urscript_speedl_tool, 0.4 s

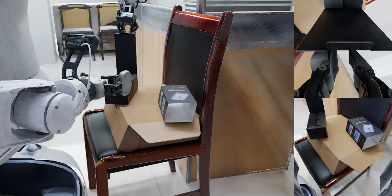R -100 217 672, 36 4 93, 93 0 -36, 126. L -87 218 1197, -2 99 -17, -99 0 14, 14. Camera 532, 0 38 93, 100 1 0

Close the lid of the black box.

speedl(in_tool([0.000, 0.000, 0.000, 0.00, 0.00, 0.00]), a=5) # right
rq_move(0) # right
speedl(in_tool([0.104, 0.001, 0.038, 0.01, -0.10, -0.01]), a=5) # left
rq_move(227) # left
